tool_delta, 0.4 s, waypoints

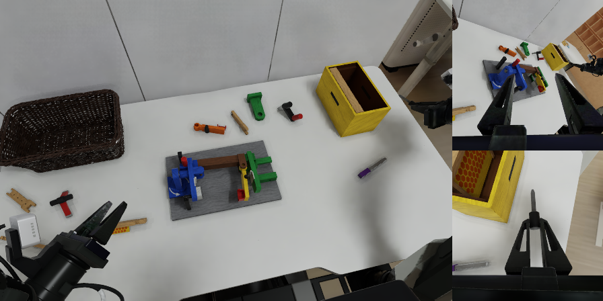R 496 559 463, -33 62 71, 90 -2 43, 12. L -188 445 150, 43 15 89, 73 -63 -25, 50. Camera 671, 0 86 51, 100 0 0

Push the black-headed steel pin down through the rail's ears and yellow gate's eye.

R565419522511489446488 L500500500500500500501
